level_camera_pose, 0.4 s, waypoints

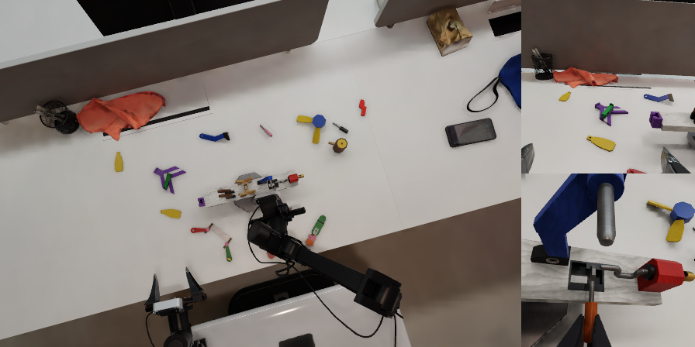R 50 1259 128, 1 60 80, 93 -30 21, 8. L -249 1179 -97, -21 2 98, 98 -5 21, 88. Camera 1353, 0 99 16, 100 0 0
R513815282501560580593470521008 L438795226479502598598495521088

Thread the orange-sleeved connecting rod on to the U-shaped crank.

R512814283501558581594471520000
